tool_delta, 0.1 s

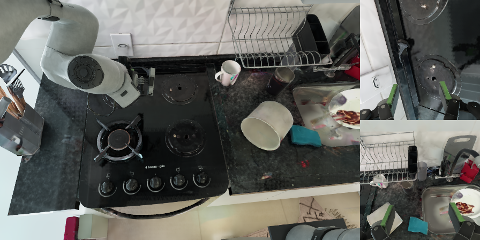R 585 333 326, -9 56 83, 100 2 9, 85. L -148 634 497, 9 80 59, -5 59 -80, 64. Camera 776, 4 88 47, 100 -5 0

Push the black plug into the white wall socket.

L515478552510504525493
